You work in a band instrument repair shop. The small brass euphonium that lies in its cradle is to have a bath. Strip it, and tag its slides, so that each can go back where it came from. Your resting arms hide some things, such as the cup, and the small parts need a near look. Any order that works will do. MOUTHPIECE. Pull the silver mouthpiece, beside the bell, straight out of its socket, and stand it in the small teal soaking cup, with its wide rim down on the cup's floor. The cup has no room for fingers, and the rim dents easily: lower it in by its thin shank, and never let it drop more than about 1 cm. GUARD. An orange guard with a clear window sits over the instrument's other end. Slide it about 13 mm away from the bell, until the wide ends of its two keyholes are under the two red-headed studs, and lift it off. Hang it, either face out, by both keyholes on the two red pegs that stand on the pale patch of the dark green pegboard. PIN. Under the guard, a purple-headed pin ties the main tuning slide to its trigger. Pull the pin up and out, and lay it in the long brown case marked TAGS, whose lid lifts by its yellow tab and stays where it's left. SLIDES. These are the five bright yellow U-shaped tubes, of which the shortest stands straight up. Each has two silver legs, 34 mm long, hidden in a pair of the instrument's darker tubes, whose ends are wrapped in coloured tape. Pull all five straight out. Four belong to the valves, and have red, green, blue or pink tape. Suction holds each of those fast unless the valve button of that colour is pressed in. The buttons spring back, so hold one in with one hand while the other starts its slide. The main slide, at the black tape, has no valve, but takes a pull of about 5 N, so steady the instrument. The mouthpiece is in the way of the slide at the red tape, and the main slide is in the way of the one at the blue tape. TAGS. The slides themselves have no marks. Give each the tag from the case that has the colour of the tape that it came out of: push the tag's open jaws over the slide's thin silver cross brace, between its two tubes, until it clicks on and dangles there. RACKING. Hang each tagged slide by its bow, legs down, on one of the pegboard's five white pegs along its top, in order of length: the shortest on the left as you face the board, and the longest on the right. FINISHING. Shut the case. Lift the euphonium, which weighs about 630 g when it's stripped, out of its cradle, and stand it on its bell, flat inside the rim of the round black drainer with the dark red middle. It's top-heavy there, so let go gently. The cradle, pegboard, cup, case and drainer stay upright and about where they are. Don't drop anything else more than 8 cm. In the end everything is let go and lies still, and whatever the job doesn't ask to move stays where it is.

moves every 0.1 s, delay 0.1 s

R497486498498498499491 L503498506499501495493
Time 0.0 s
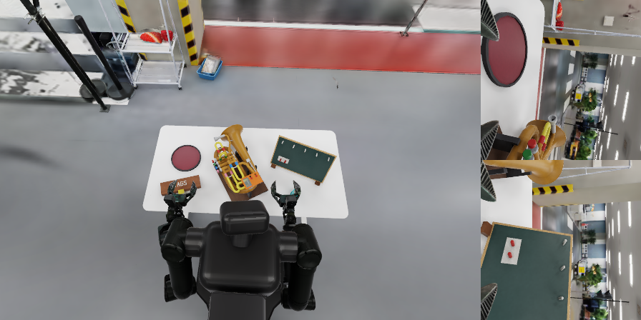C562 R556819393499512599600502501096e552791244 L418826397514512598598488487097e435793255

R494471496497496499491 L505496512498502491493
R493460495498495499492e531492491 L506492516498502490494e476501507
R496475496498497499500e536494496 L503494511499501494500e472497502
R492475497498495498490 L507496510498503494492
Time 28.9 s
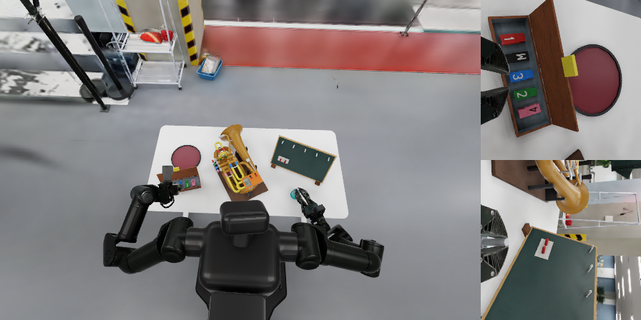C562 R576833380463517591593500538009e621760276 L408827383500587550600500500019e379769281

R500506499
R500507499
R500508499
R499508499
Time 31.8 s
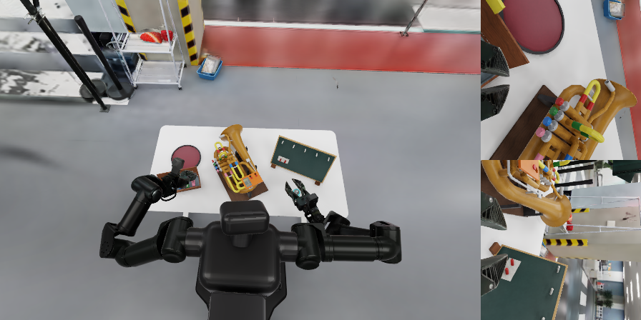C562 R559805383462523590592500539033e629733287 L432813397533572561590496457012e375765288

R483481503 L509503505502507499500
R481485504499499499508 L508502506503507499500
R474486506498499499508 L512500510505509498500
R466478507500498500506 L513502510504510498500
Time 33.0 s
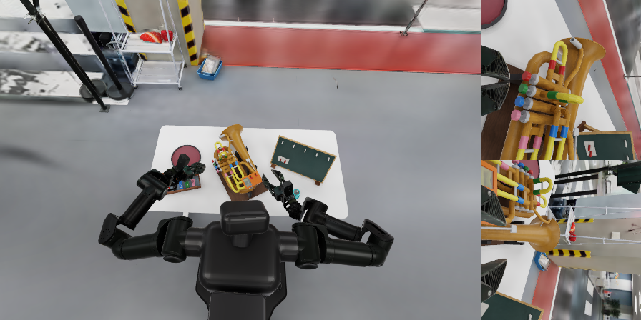C562 R529794390459528587590499543045e624752285 L447815408558559556569500428002e374762296

R475495506e481538502 L513515507501503499500
R475496506500499501507e479534506 L505505503
R470497508499499500507
R464495509499500500505
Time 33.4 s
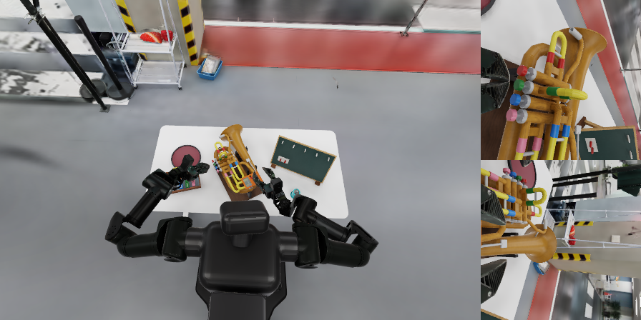C562 R517793393458528587590499543048e616769288 L451820410561558555567500426000e377766299

R475497505
R474497505
R470500507499499500500
R463498507
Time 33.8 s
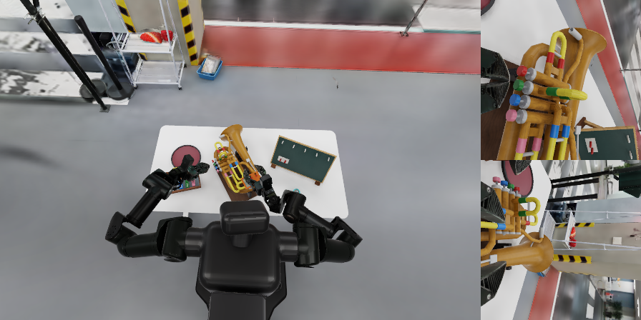C562 R506792396459529586590499544051e605780295 L451820410561557555567500426000e377766299

R476498506
R475500505500499500509
R471501508499500499509
R464500508499499500507e460518518
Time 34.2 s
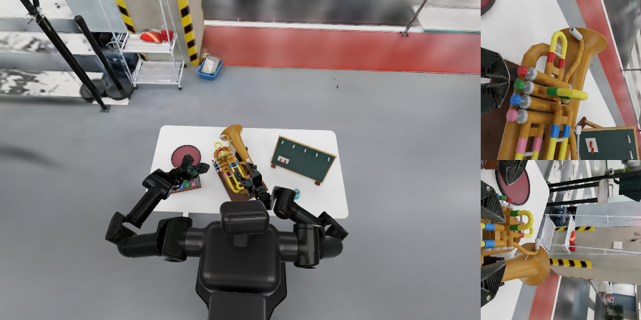C562 R495792399458530586590500544055e595787302 L451820410561558555567500426000e377766299

R475499505e473511510
R479507509
R478514516
R475516516499500499500
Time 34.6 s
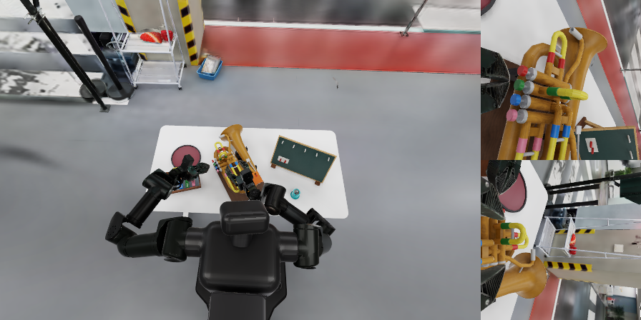C562 R484794403457530585589500545059e584792308 L451820410561558555567500426000e377766299

R483510511
R489510510
R493513512
R494514510
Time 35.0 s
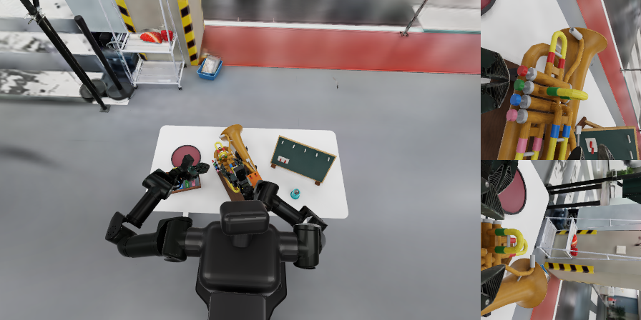C562 R478799409457530585589500545059e577793312 L451820410561558555567500426000e377766299

R495510509
R495508507
R497506506
R497506505
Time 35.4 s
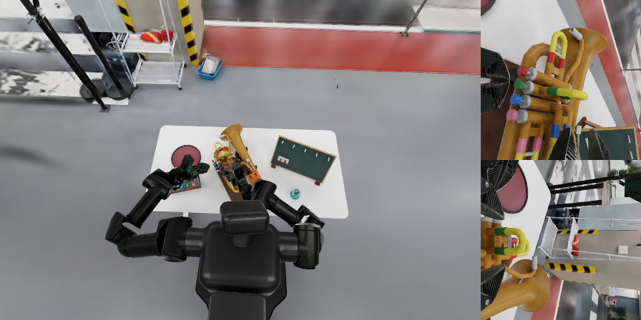C562 R476803412457531585589500545059e575793313 L451820410561558555567500426000e377766299

R498505505
R497505504
R497505504
R498504503
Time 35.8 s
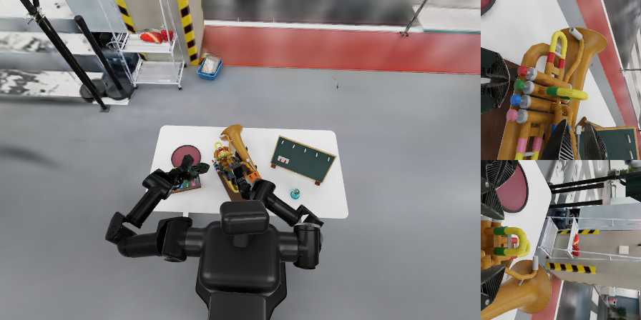C562 R475805414457531585589500545059e574794314 L451820410561558555567500426000e377766299

R500502501
hold
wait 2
R496503508 L506503503
R493505514 L510505506
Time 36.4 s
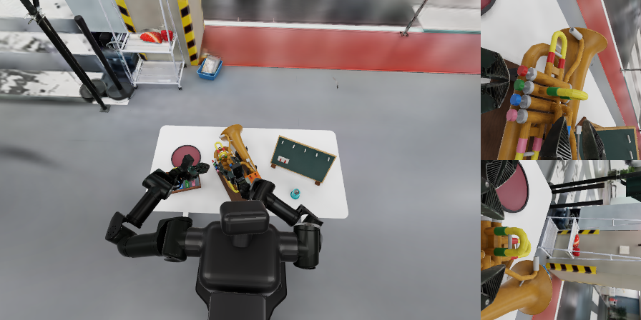C562 R474806415457531585589500545059e573794314 L451820411561558555567500426000e377767299

R494504513 L510504506500501500500
R494503510 L508501506
R495503509 L508500505
R495503508 L507499505
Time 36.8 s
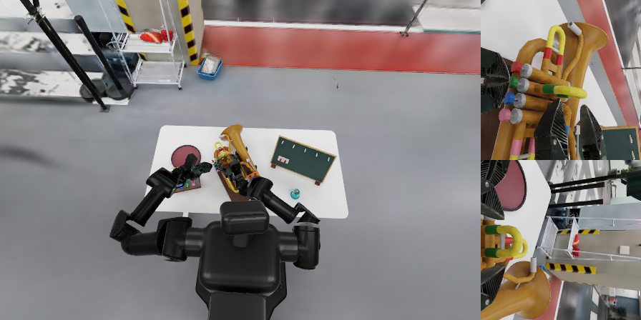C562 R472807420457531585589500545059e570793317 L455822412561558554566500425000e380770302

R496503507 L505499504
R496502506e499496509 L505499504
R498502505e501495509 L505499504
R500502504 L502502502
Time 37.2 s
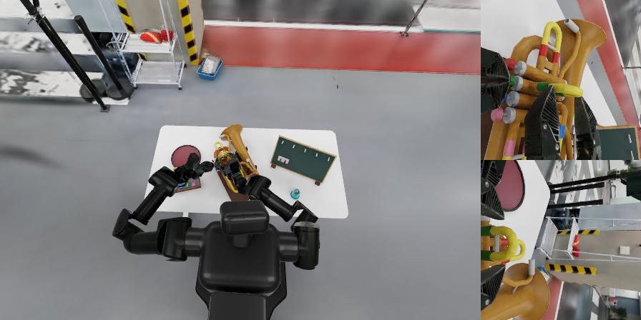C562 R470808423457531585589500545059e568792319 L458822414561558554566500425000e381771304

R501502501 L501504501
L500504500
L500504499
hold
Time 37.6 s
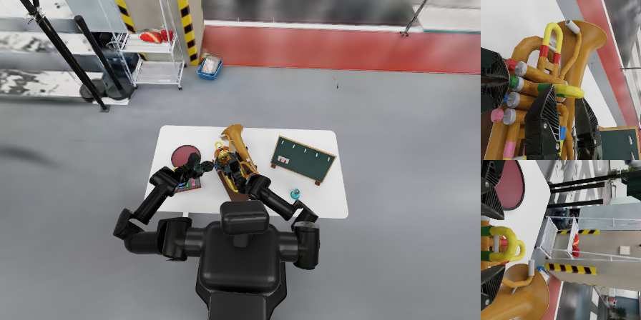C562 R470808423457531585589500545059e568792320 L458823414561558554566500425000e382772304

hold
hold
hold
R502501501499500500489
R503501502499500500489
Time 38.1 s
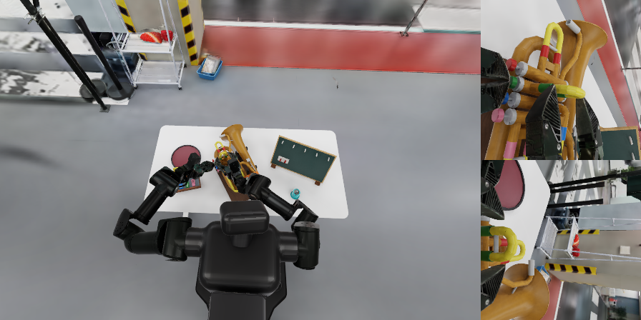C562 R470808423457531585589500545058e568792320 L458823414561558554566500425000e382772304

R503499502500501500475
R501499501500500500480
R500500501500500500487
R500500501500500500488
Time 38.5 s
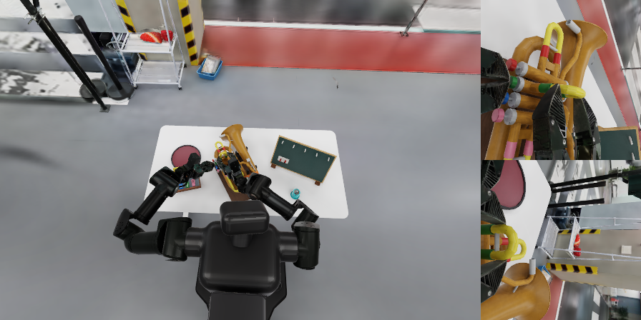C562 R471808424457531585589500545045e569791320 L458823414561558554566500425000e382772304

R500500501500500500488
R500500501500500500488
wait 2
R500495500
R500490500
R500482500
R500477501
R500475501e503493511
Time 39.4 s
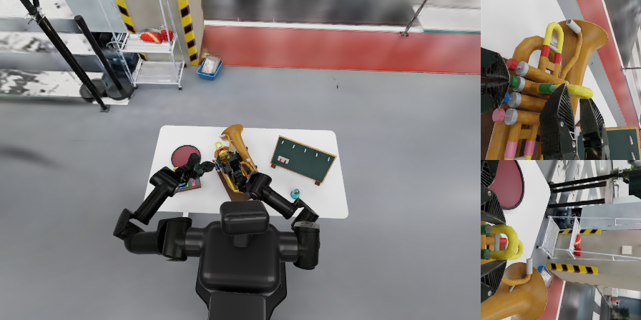C562 R471805423458532585589500545045e569791322 L458823414561558554566500425000e382772304

R500475500e503492511
R499484500
R499494500
hold
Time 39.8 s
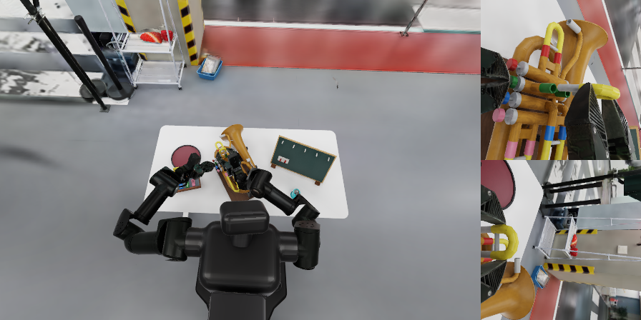C562 R471797424457531585589500545045e569789325 L458823414561558554566500425000e382772304

hold
R502491496500498500490 L488495493500499500500
R504483492501495501490 L475491486499497500500
R506476493502494501490 L466489485499496501500
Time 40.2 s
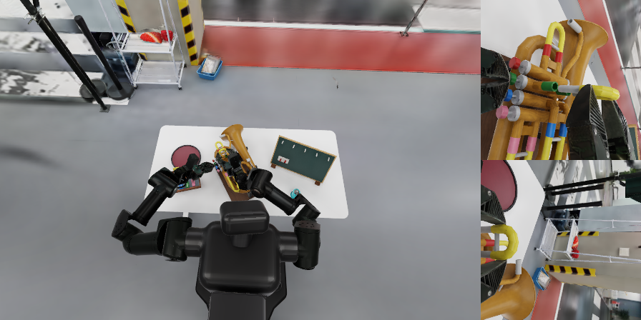C562 R471796422455532584588500547045e571788325 L456822412561558554567499426000e380770302

R505485496500496500490 L476493491
R508489489501491501490 L481499490496492503514
R512493479501484501490 L481502486492485503507
R519494477501482501490 L480502485491484504506
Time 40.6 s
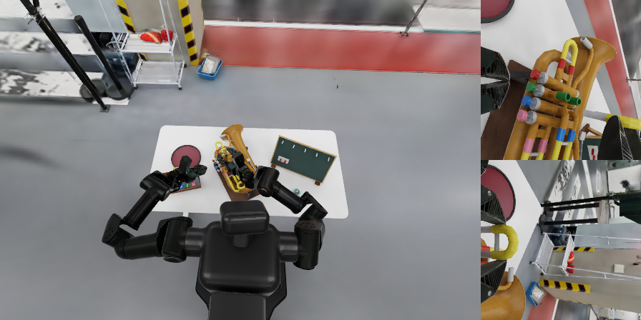C562 R472790417444530577581501559045e579785325 L446820407554562557574496433004e376765296

R519493477502482501490 L481502485491484504500
R520494477502483501490 L481501486492484503500
R519495477501483500490 L481500486492484503500
R519495477501482500490 L480501486491483503507e516523499
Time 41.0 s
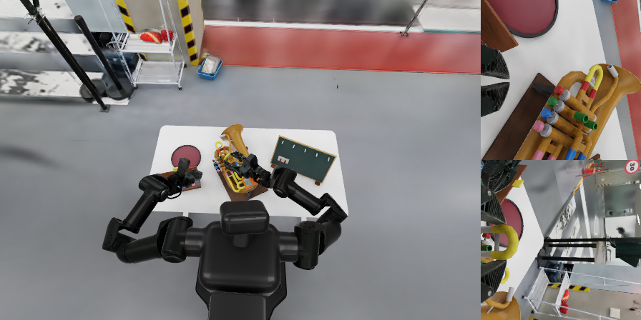C562 R478788406424528559562502579045e597777320 L438822400537573558588492454006e377767293

R518493477502482501490 L481499488492483503507e516522502
R519494478502483501490 L481498489493483503509
R519496478501483500490 L480501488492483503506
R519496478501483500490 L480502487491484503507
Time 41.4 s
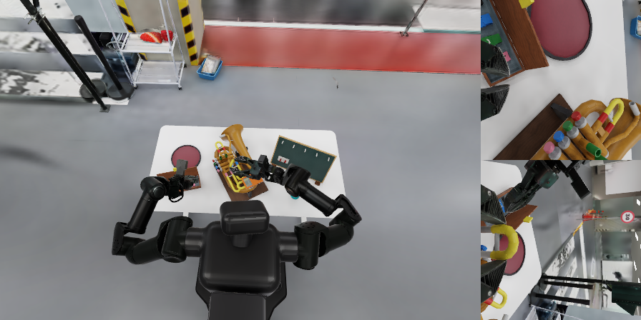C562 R484785395410525535537501593045e607770316 L431823393519581555597492478014e382774292

R518495478502482501490 L480503486491484503505e493492502
R511498489501490501490 L480503486491483503506e490488501
R505501501 L479505484490483504500
L480514488491484504506
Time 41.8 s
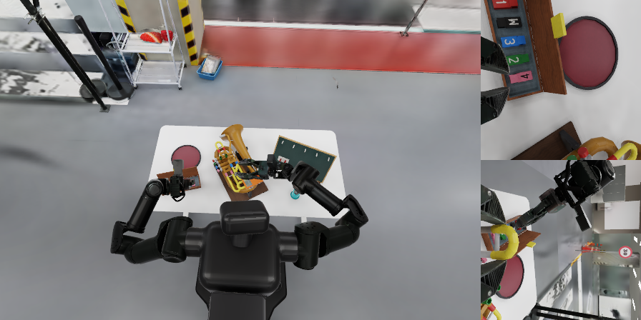C562 R489783388405524518519500598045e611766314 L423824387503589546600495504020e381773293

L481522492492486503505
L489515496495492502500e490486504
L494513503498497501500e488483506
L493515506
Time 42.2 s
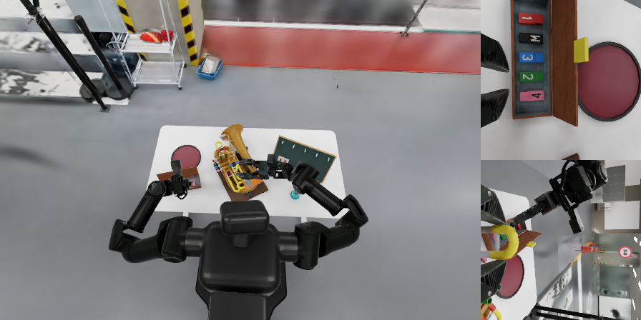C562 R490783388405524518519500598045e611766314 L418831385494593537598499520025e380771294

L495517506
L496512506
L497510505e498496504
L496508505e496495505
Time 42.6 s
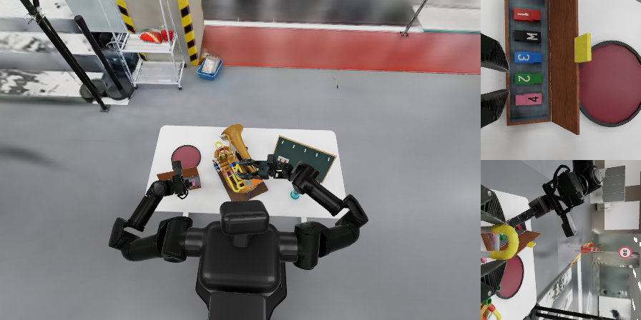C562 R489783388405524518519500598045e611766314 L418837386493593537598499520025e380771295

L494506504
L495506504
L496505504
L497506504
